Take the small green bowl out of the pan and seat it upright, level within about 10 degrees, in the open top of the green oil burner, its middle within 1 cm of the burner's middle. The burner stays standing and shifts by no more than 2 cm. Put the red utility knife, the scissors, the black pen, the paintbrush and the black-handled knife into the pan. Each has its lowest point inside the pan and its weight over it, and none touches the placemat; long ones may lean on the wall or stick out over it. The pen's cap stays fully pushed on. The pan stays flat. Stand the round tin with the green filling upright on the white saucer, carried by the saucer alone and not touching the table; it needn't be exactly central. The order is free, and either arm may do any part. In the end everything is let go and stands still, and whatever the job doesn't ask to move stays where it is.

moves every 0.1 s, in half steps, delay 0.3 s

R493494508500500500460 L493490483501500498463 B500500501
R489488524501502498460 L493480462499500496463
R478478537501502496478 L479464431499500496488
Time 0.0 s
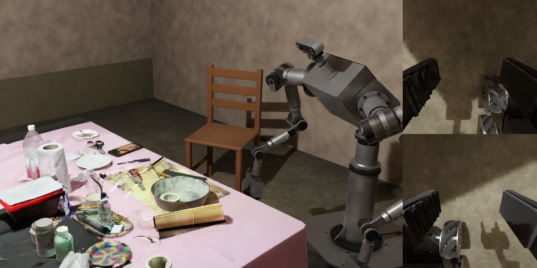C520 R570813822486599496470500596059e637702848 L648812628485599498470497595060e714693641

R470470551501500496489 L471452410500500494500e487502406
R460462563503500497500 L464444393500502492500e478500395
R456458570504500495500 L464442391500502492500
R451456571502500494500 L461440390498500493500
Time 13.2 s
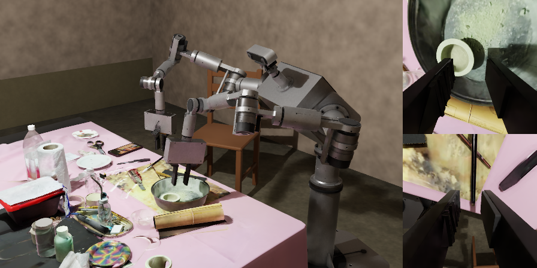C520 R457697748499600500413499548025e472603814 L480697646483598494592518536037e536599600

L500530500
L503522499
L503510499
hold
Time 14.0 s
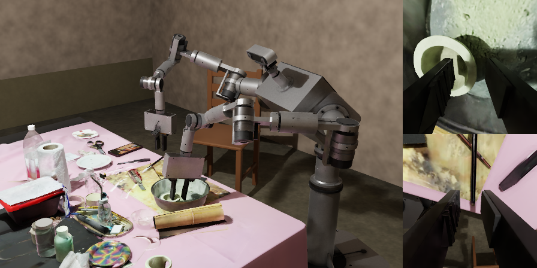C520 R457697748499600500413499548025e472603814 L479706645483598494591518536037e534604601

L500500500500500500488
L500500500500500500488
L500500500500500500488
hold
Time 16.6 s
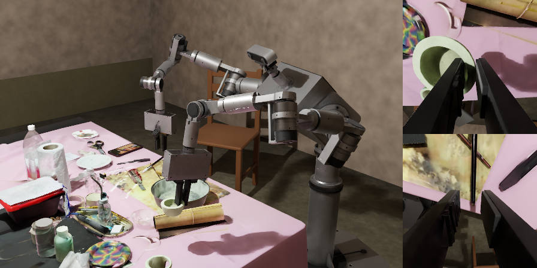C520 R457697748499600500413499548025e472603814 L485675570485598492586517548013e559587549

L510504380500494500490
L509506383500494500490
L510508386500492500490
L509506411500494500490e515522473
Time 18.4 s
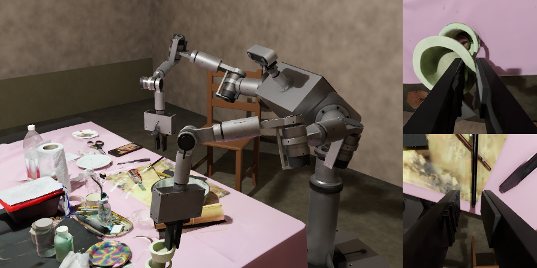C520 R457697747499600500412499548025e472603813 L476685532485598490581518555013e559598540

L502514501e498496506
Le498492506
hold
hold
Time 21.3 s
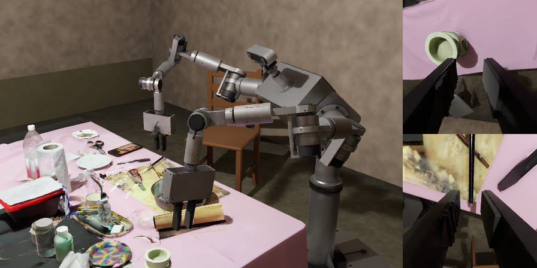C520 R456698748500600501412500548025e472604814 L489671539486598490582517555030e568589538

hold
R497522497498504499500
R493544491498506499500
R496556494500504500500
R499558497
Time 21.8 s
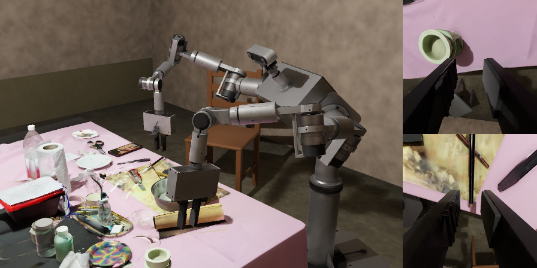C520 R456699747500600499413500549025e471604813 L490671539486598490582517555030e570589537

R501544503
R501528503
R500514500
hold
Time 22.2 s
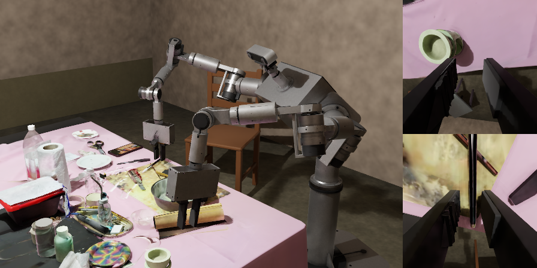C520 R455711746500600499414501550025e469607811 L490671539486598490582517555030e570589537

hold
hold
hold
R500500500500502500482
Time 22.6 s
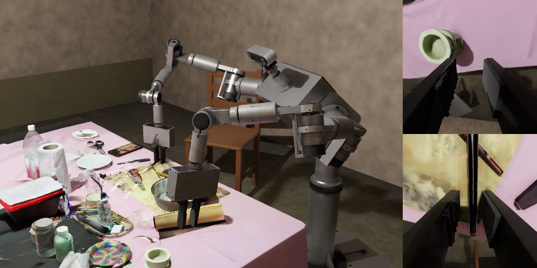C520 R455712746500600499414501550025e468608810 L490671539485598490582517555030e570589537

R500500500500502500482
hold
hold
hold
hold
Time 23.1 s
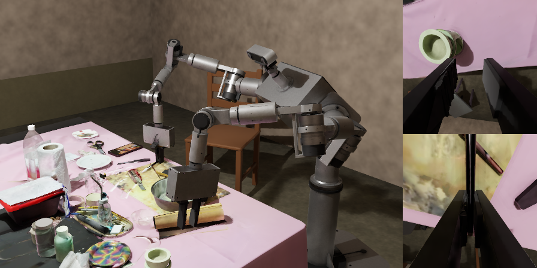C520 R455712746500600499414501551007e469608810 L490671539485598490582517555030e570589537

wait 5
R501480498
R501460498
R505440482
R510428469499498502500
R520442437499496502500
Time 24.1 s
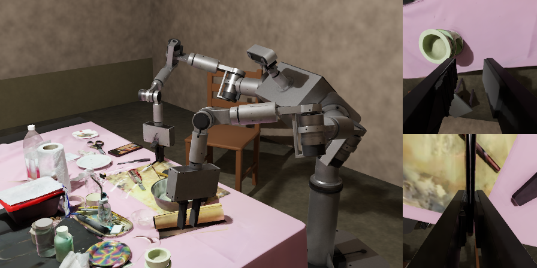C520 R455708747500600500414500552007e469606809 L490671539486598490582517555030e570589537

R528460410500496500500
R537472394502492501500
R539480387502492501500
R541488387500492500500
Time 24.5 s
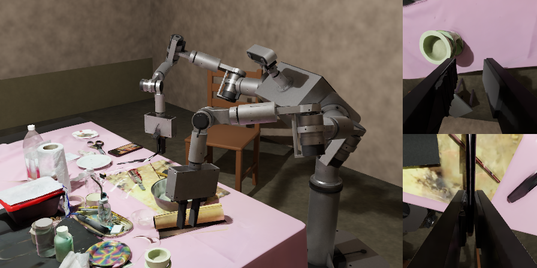C520 R459696734500600499413500550007e469601801 L489671539485598490582517555030e569589537

R541492387500492500500
R541494387502494501500
R543496384500494500500
R544502386500492500500
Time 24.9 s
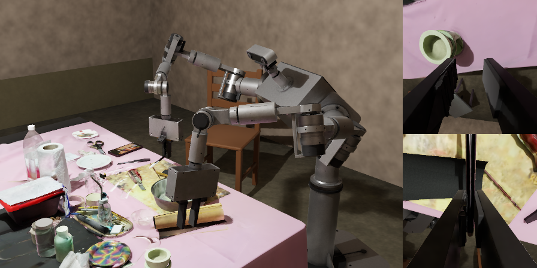C520 R468692707499600500411499545007e468598774 L489671539485598490582517555030e569589537

R541506387500492500500
R542508392500494500500
R541510394502494501500
R531512420
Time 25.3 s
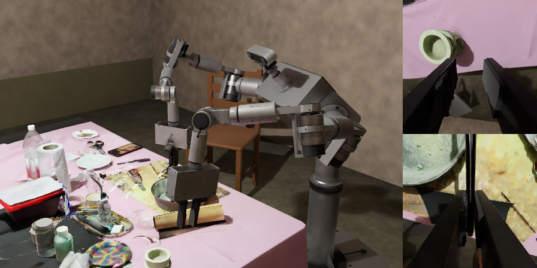C520 R477692682499600500409499542007e473601751 L489671539485598490582517555030e570589537

R525512441
R513506473
R502502494
hold
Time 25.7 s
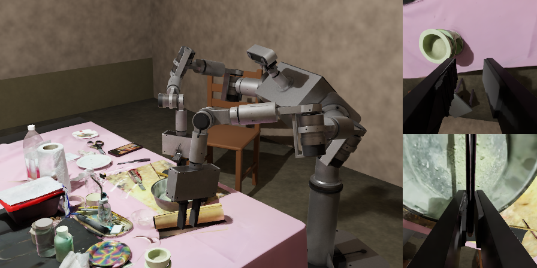C520 R483694666499600500408499539007e479605736 L490671538485598490581517555030e570589537

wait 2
R500522500498498499500
R501546503
R500556504
R501558503
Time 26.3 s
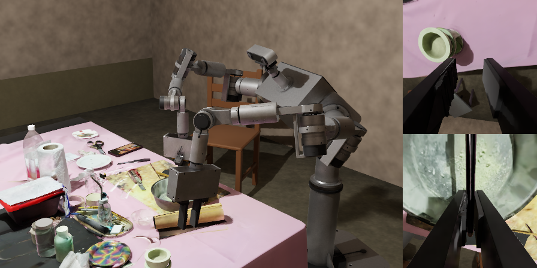C520 R484698665499600499407500538007e479608733 L490671538485598490581517556030e570589536

R502544501
R502528501
R502514501
hold
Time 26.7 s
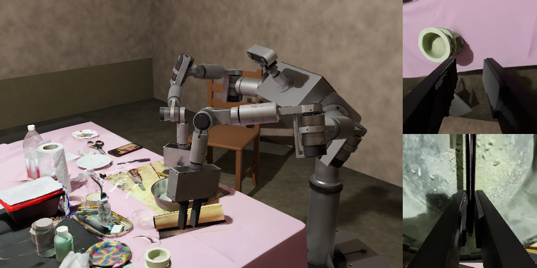C520 R484708665500600500407500538007e478612733 L490671538485598490581517556030e570589536

hold
hold
R500498500500498500516
R500498500500498500516
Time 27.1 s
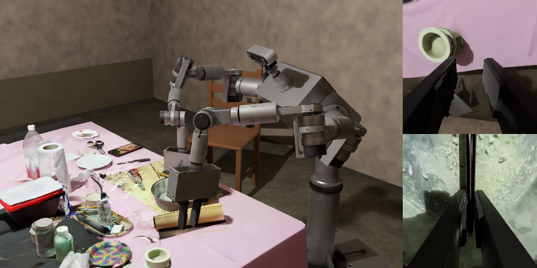C520 R484709665500600500407500538007e478614733 L490671538485598490581517556030e570589536

R497480501
R499462502
R494440509500496500500
R488424519500492500500
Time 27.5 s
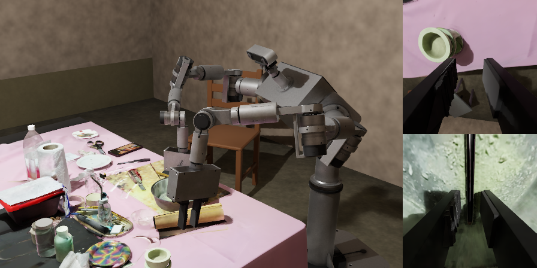C520 R483708666499600500407499537023e478612734 L490671538485598490581517556030e570589536

R472442545500484500500
R458464569498476499500
R448480589498470499500
R440492599500468500500
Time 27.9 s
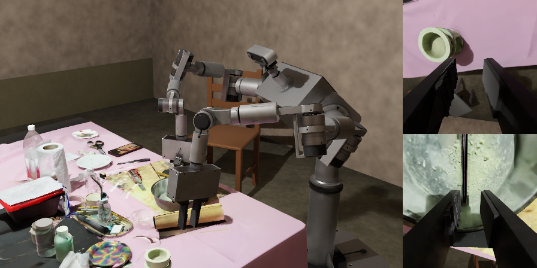C520 R481695671500600500405500530023e475607741 L490671538485598490581517556030e570589536

R441500601499468502500
R442502604499466502500
R442506604500466500500
R442510604501468498500
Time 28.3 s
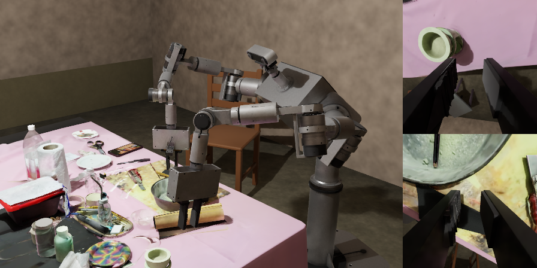C520 R469693692500600500400500506023e468604760 L490671538485598490581517556030e570589536

R444512598500470500500
R448514594498470499500
R460512575500478500500
R473510552500484500500
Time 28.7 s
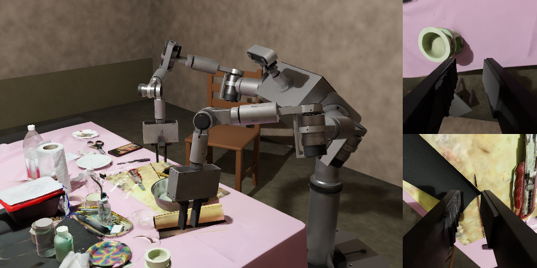C520 R455696716500600500403500476023e464606783 L490671538485598490581517556030e570589536

R486504525500492500500
R496500505
hold
hold
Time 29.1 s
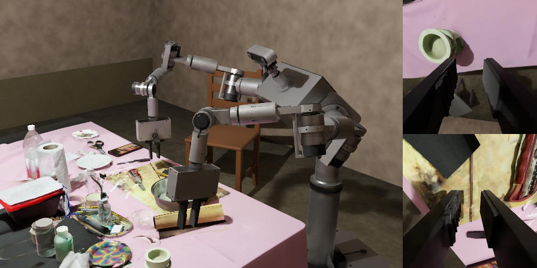C520 R450698727499600501405500468023e464608793 L489671539485598490582517555030e570589537

hold
R500522500498496499500
R502544501
R503554503501498498500
R501556503
R502542501
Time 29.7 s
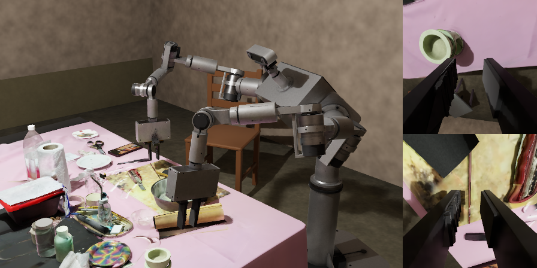C520 R450703726500600499406500465023e464610793 L489671539485598490582517555030e570589537

R502528501
R502512501
hold
hold
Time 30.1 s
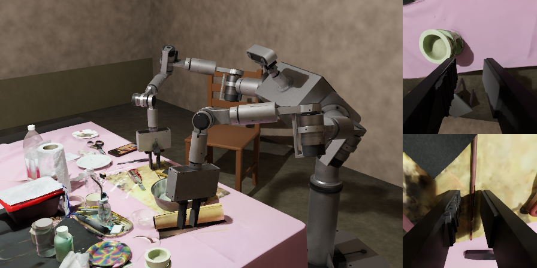C520 R451711726500600500406500465023e463613793 L489671539485598490582517555030e570589537

hold
R499502502
R500504500
R500504500
R500504500
R500506500
